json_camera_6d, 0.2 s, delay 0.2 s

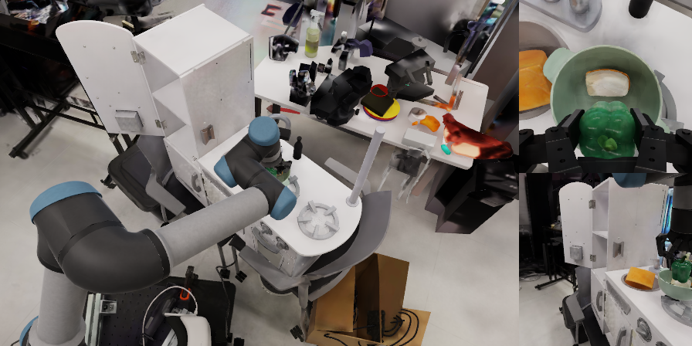R 39 -15 1145, 10 32 94, 95 25 -19, 41. Camera 1304, -1 -58 -81
{"arm": {"position": [0.039, -0.015, 1.145], "rotation": [0.299, -0.913, 0.276, 0.949, 0.255, -0.186], "gripper": 0.041}}

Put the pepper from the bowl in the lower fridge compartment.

{"arm": {"position": [0.040, -0.023, 1.132], "rotation": [0.297, -0.916, 0.270, 0.949, 0.252, -0.188], "gripper": 0.001}}
